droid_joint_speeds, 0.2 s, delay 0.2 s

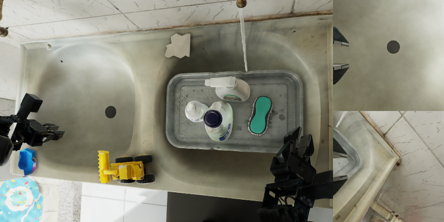R joints 47 -9 -11 -151 -61 24 -45, 315 -302 336, 81 -24 -54, -52 -72 -46, 27. L joints 20 73 15 -120 33 84 -45, 302 467 295, 6 -12 -99, -49 -87 7, 27. Camera 307 -202 1077, 9 32 -94, 4 -95 -32

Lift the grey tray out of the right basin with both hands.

[-0.02, -0.15, -0.02, 0.04, -0.36, -0.20, -0.29, 0.75, -0.85, -0.09, -0.81, -0.02, -0.10, 0.11, -0.04, 0.75]
